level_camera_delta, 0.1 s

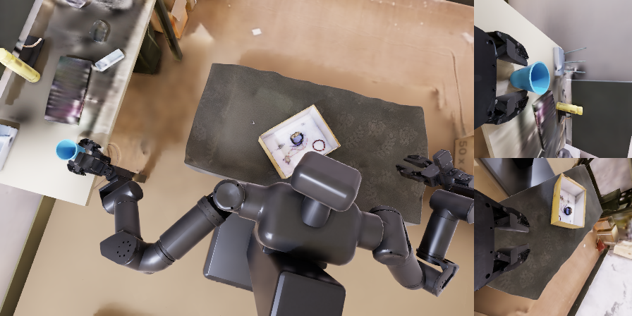R 701 1142 162, -33 83 45, 81 0 59, 34. L -638 1056 191, -86 32 39, 41 0 91, 63. Camera 1403, 0 99 16, 100 0 0

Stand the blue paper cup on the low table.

R500500500500500500501 L503494499500500500496
